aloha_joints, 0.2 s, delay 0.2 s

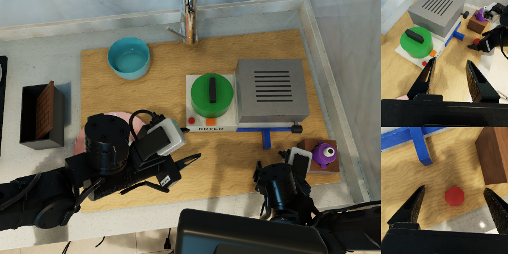R joints 44 105 -38 -30 -45 35, 328 -156 33, 63 -12 -77, -19 -98 -1, 92. L joints -44 83 -44 -25 -2 21, 328 64 200, 52 -70 -49, -80 -59 0, 45. Camera 208 44 702, 30 4 -95, 13 -99 0
[-0.761, 1.444, -0.773, -0.431, -0.036, 0.369, 0.48, 0.773, 1.835, -0.656, -0.531, -0.778, 0.606, 0.99]

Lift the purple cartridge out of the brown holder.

[-0.761, 1.444, -0.773, -0.431, -0.036, 0.369, 0.49, 0.789, 1.646, -0.596, -0.437, -0.800, 0.544, 1.00]
